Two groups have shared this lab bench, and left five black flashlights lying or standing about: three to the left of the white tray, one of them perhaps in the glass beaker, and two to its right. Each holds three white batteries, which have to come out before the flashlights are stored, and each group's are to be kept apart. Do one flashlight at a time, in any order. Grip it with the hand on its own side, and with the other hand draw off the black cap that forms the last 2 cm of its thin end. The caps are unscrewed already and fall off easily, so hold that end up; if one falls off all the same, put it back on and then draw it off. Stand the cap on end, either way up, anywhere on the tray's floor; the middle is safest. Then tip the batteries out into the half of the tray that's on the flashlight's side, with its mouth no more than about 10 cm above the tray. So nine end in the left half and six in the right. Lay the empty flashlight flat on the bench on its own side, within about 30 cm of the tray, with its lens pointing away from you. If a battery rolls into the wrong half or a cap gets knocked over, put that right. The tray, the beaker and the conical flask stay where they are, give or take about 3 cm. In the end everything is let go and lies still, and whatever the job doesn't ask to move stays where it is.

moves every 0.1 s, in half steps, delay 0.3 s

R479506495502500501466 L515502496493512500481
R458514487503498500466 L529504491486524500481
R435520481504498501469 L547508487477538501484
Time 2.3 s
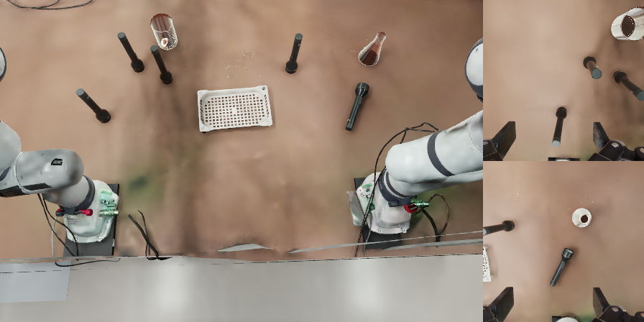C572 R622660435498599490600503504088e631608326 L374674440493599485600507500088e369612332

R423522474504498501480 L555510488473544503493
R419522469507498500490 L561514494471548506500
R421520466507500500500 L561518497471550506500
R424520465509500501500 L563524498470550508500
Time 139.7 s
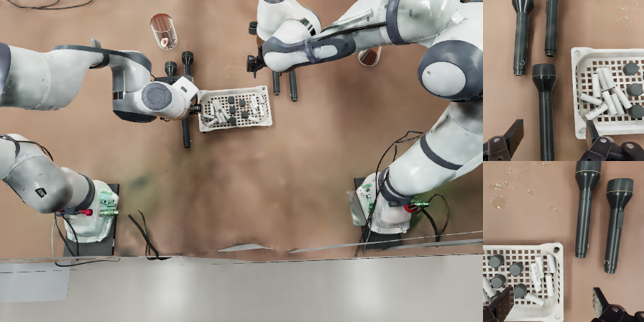C572 R528739405502600499600498509088e610616338 L455744372501593536600497505078e379606305

L483500486498502506500
L490494490
L495492497
L497494500
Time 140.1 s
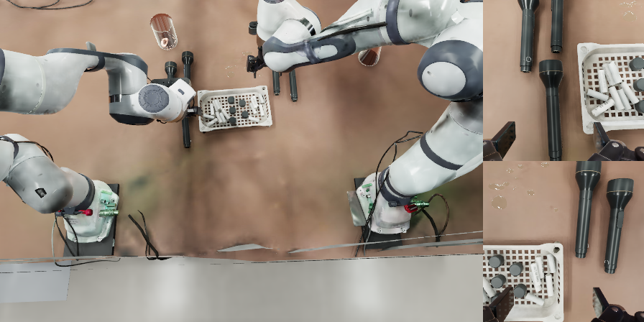C572 R528739405502600499600498509088e610616338 L452745369499594535600499504088e377606303

hold
hold
hold
hold
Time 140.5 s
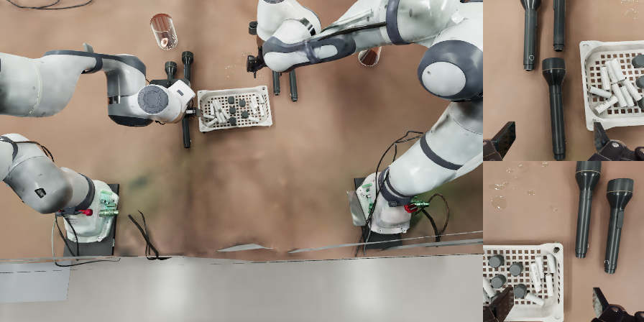C572 R528739405502600499600498509088e610616338 L451744368498594535600500504088e376606302

hold
hold
hold
hold
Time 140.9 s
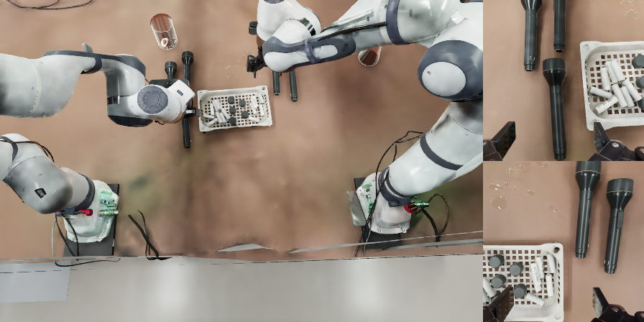C572 R528739405502600499600498509088e610616338 L451744368498594535600500504088e376606301

hold
hold
hold
hold
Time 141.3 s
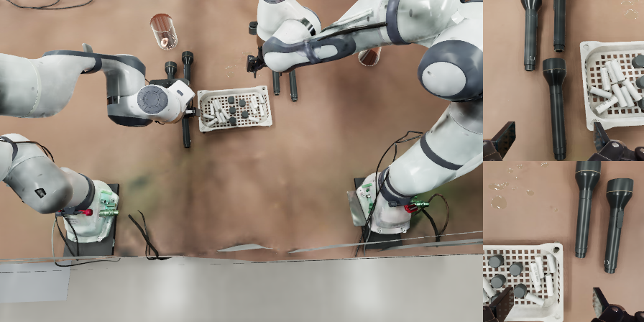C572 R529739405502600499600498509088e610616338 L451744368498594535600500504088e376606301

hold
hold
hold
hold
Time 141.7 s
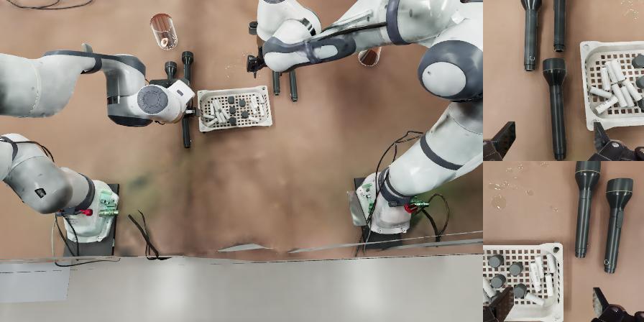C572 R529739405502600499600498509088e610616338 L451744368498594535600500504088e376606301

done
